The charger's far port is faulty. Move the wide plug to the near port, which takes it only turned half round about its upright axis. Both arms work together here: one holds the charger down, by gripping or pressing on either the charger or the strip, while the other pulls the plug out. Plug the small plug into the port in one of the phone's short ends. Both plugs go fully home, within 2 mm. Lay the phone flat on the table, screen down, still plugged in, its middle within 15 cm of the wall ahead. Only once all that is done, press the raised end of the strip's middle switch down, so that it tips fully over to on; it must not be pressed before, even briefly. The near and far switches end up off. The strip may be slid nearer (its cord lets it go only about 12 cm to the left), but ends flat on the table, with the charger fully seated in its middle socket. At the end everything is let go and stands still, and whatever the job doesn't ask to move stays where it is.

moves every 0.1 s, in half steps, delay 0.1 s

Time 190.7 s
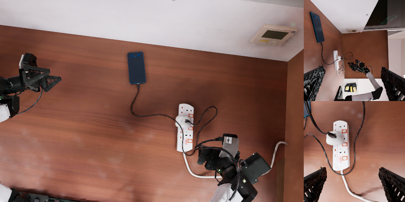C575 R556707262486581557596524490087 L417685325597497524499400491088

R504478491503500493500
R506478491503500493500
R506478489503500493500
R504480489503500493500
R504482489503502493500
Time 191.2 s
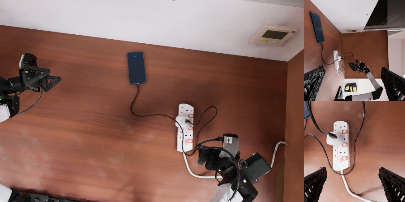C575 R556706262486581557597524490087 L417685325597497524499400491088

R504482489503502493500
R504482489503502495500
R504482489503502495500
R504482489503502493500
R504482489503502493500
R504482489503502495500
R504482489503502495500
R504482489503502495500
R496494501497500496479
R488506510491498497479
R481518520486496500468
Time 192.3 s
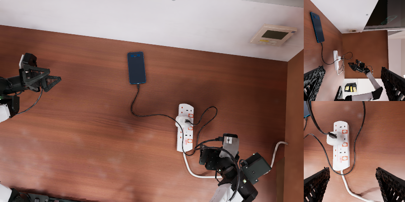C575 R556706262486581556597524490072 L417685325597497524499400491088

R476530527480496502477
R478544526476498504468
R478550524473500507478
R479558530473500507475
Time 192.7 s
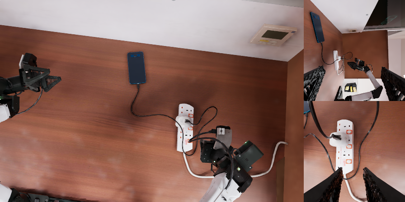C575 R552709268482584550597525494028 L417685325597497524499400491088

R476564537472500505484
R480566536478502502486
R486564537486504499494
R493556530489506498500
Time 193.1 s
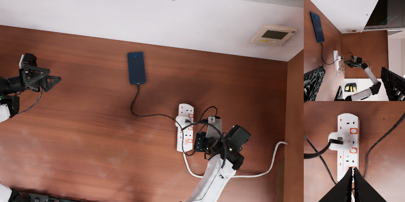C575 R547718275477588542596527495000 L417685325597497524499400491088

R492554522490506500500
R490550512490506502500
R491548506490504502500
R489542498488504502500
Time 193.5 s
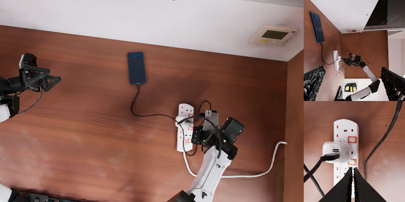C575 R547723282479588543596526494000 L417685325597497524499400491088

R489540494488504502500
R492534489488502500500
R493532485488502500500
R493530483488502500500
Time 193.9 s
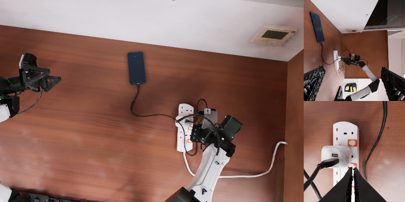C575 R546724283479588543596526493000 L417685325597497524499400491088

R493530483488502500500
R493530483488502500500
R493530483488502500500
R493530483488502500500
R493530485488502502500
R496524487492502501500
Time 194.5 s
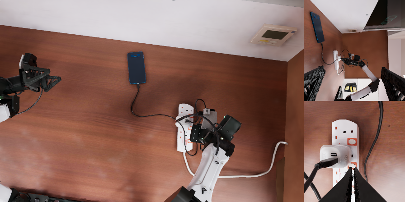C575 R546726283479589541596526492000 L417685325597497524499400491088

R498516490494500501500
R498512490
R498510490
R498510490
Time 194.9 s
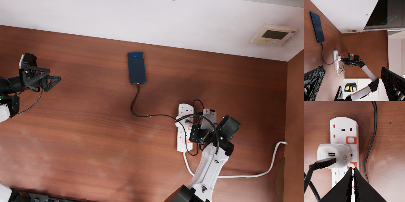C575 R546727282479589541596526491000 L417685325597497524499400491088

R498510490
R498510490
R498510490
R499510492
R499508492
R499506494
R497504494
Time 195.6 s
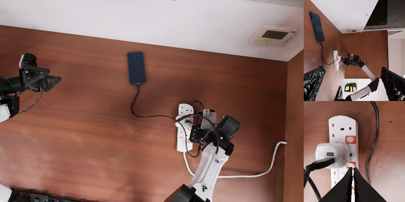C575 R546727282479589540596526491000 L417685325597497524499400491088

R497504494
R497504494
R497504494
R497504494
R497504496
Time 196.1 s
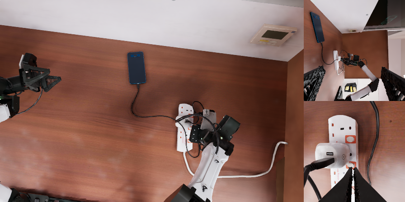C575 R546728282479589540596526491000 L417685325597497524499400491088

hold
R501496506
R504486511506498497500
R502484512506498499500
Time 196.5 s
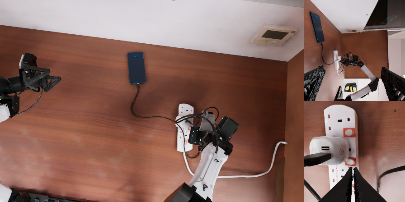C575 R545730280479591536596527490000 L417685325597497524499400491088

R502486512506498499500
R504484513508498499500
R504484513508498499500
R504484513508498499500
R503486516509498496500
R502490520509498496500
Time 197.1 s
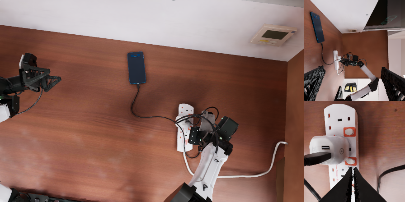C575 R545730280479591536596527490000 L417685325597497524499400491088

R500492520509496496500
R498492521509496496500
R499492516509498496500
R500492514508498499500
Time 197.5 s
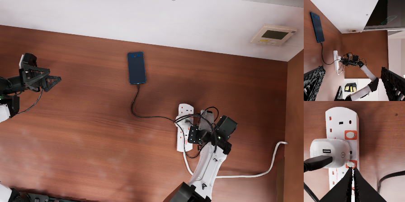C575 R544730281479591537596525492000 L417685325597497524499400491088

R502488512508500499500
R502486514508500499500
R502486512508500499500
R502486512508500499500
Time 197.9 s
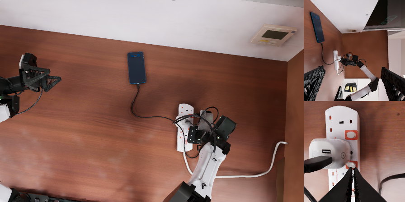C575 R544731281479591537596525492000 L417685325597497524499400491088

R502486514508500499500
R504484513508500499500
R504484513508500499500
R504484513508500499500
R504484513508500499500
R504484513508500499500
R502484514508500499500
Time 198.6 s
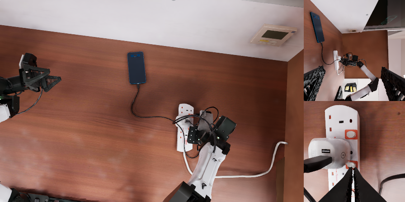C575 R544731281480591537596525492000 L417685325597497524499400491088

R502484512506500499500
R500486510
R501486508
R500486512506498499500
R500488514508498499500
R500494514508498497500
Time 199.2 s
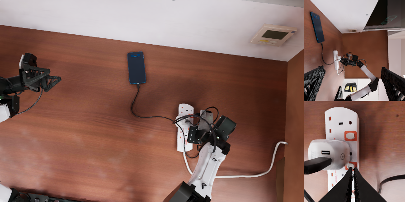C575 R544731282480590538597524492000 L417685325597497524499400491088

R500500510508498497500
R495502505
R494508499504500501500
R493512497
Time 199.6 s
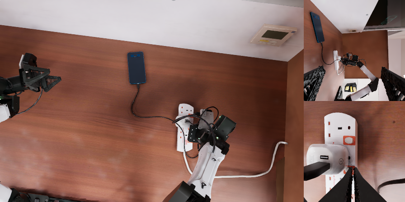C575 R545731283482589541597522493000 L417685325597497524499400491088

R491512496
R490510492
R490510492
R490510492
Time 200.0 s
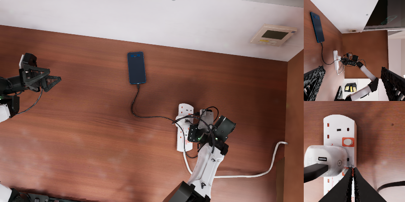C575 R546732284483589543598521494000 L417685325597497524499400491088

R490510492
R490510492
R490510492
R490510492
R490510492
R490510492
R490510492
R490510492
R490510492
R490510492
R488510488
R485512484
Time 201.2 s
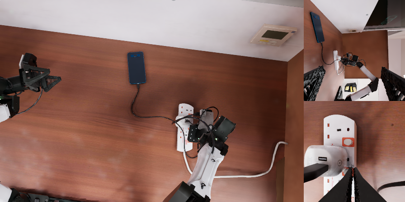C575 R546732284484589544598521494000 L417685325597497524499400491088

R485516484
R485520482
R485524482495500505500
R485530482495500505500
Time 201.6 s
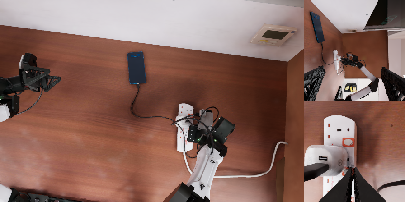C575 R546732284485588545598520494000 L417685325597497524499400491088

R485530482493500507500
R485530482491500508500
R485530482491500508500
R485530482491500508500
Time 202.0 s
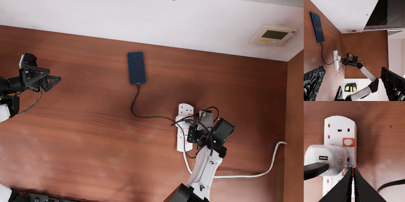C575 R546732284485587546598520494000 L417685325597497524499400491088

R485530482491500508500
R485530482489500508500
R484530480489500506500
R485528482489500506500
R485530482489500506500
R485530482489500506500
R485530482489500506500
R485530482489500506500
R485530482489500506500
R500504500498500500500
R513480516507502495500
R510480512504502497500
R505480507500500500500
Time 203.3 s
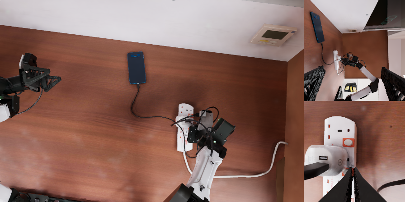C575 R546732284485587547598520494000 L417685325597497524499400491088

R501482504498500502500
R500484502498500502500
R500484502498500502500
R501484504498500500500
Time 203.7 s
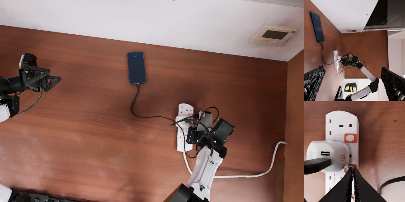C575 R544732282483588544597522494000 L417685325597497524499400491088

R503484508
R506484509
R506484511
R506484511
R506484511
R506484511
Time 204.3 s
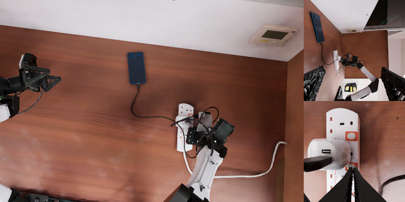C575 R544732281482589543597523493000 L417685325597497524499400491088

R508484513
R510486510
R507490507
R505494503
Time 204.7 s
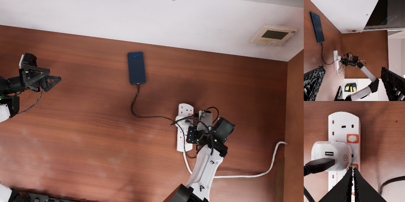C575 R544731282482588543597523494000 L417685325597497524499400491088

R505494503
R505494503
R505494503
R505496503
R505496503
R504496501
R504496501
R504496501
R504496501
R504496501
R504496501
R502496502
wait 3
R500510498498502502500
R497522494495500505500
R495532493493500505500
R492540491491500508500
R492536489493500507500
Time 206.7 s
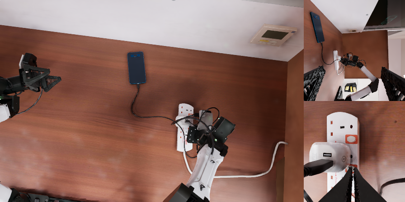C575 R544731283482589542597523494000 L417685325597497524499400491088

R492534489493500507500
R489540486491500508500
R489546484489500508500
R489546484489500508500
R489544484489500508500
R492538487491500508500
R492532489493500505500
R492532489493500505500
R492532489493500505500
R492532489493500505500
R492532489493500505500
R492532489493500505500
R492532489493500505500
R492532489493500505500
R492532489493500505500
R492532489493500505500
R492532489493500505500
R492532487493500505500
R492532487493500505500
R492532487493500505500
R499506496500500500500
R505480507505502495500
R505470507507502495500
R505458507507502495500
R512448477513502496514
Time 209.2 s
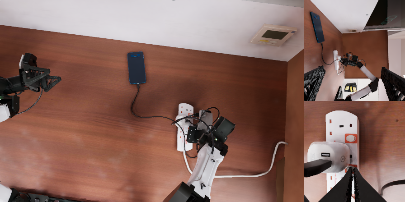C575 R544732283481589542597524493000 L417685325597497524499400491088

R519438450518504497506
R525426426522506498515
R528426416524504500511
R524420429522500498528
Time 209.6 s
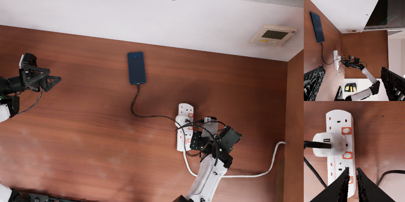C575 R548726275484587547597523489014 L417685325597497524499400491088

R522416443520494496522
R522412462521492494531
R528412475523492490521
R530412485522494488525
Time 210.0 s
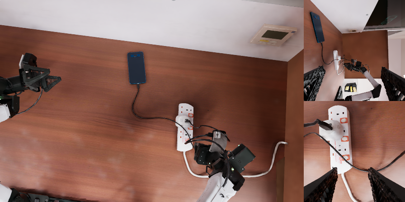C575 R551718264483585549596527488054 L417685325597497524499400491088

R526416487520494486516
R521426490518494489517
R517436491516494489510
R513446494514496489508
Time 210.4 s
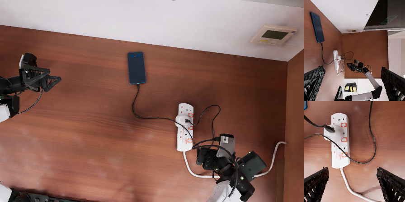C575 R555710261484584553596525489082 L417685325597497524499400491088

R508450497515496491500
R506456499513496492500
R504458501513496492500
R504462501513498492500
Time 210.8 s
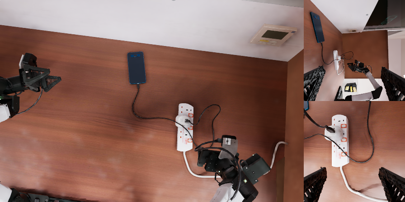C575 R556709260484583553596524490087 L417685325597497524499400491088

R502462502513498492500
R502462502511498494500
R502464502511498494500
R502464502511498494500
R502466502511498494500
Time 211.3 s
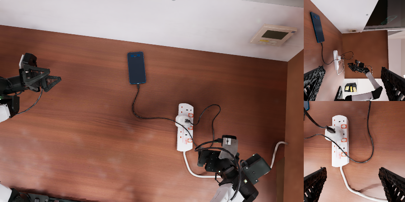C575 R556708260485583554597524490087 L417685325597497524499400491088

R502466502511498494500
R502466502511498494500
R502466502511498494500
R502466502511498494500
R502468502511498494500
R502478502507498495500
R500490500
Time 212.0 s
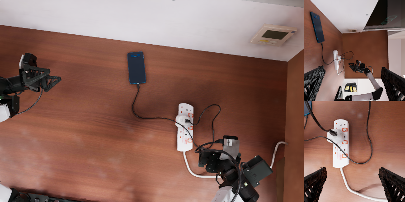C575 R557705260486581557597522492087 L417685325597497524499400491088

hold
hold
hold
hold
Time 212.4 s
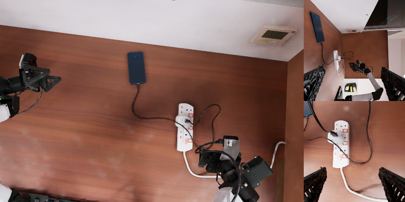C575 R557704261486581557597522493087 L417685325597497524499400491088

hold
hold
hold
hold
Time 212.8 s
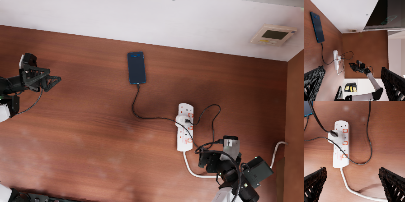C575 R557704260487581557597521493087 L417685325597497524499400491088

hold
hold
hold
hold
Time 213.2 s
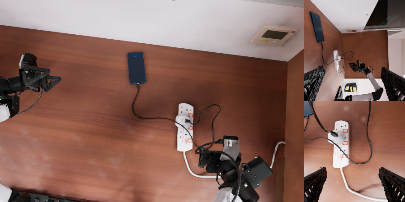C575 R557704260487581557597521493087 L417685325597497524499400491088

hold
hold
hold
hold
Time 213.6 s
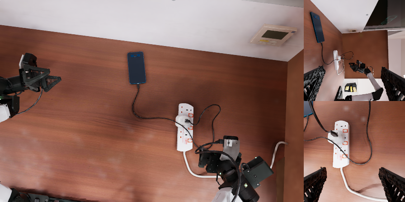C575 R557704260487581557597521493087 L417685325597497524499400491088

done
